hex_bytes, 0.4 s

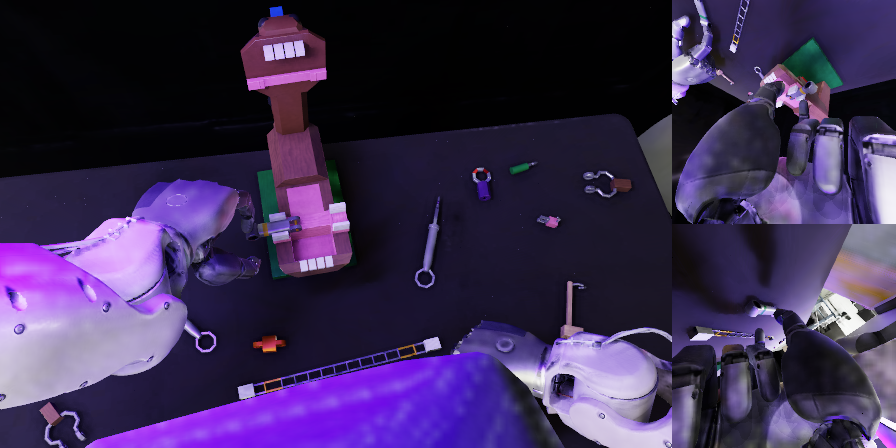R 131 758 97, -46 84 -29, 53 0 -85, 32, tips -49 -72 195, -46 -115 200, -27 -77 97, -7 -80 92, 12 -87 82. L -105 604 255, 26 96 9, -22 -3 98, 34, tips -49 70 190, -46 117 195, -27 81 96, -7 82 90, 12 88 79. Camera 798, 0 91 42, 100 0 0

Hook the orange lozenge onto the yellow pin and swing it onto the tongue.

800800800800800800A4580080080080080080080080080080080080080080080086F72E86A7F37917F69CC800800800800800800800800800800800800800800800
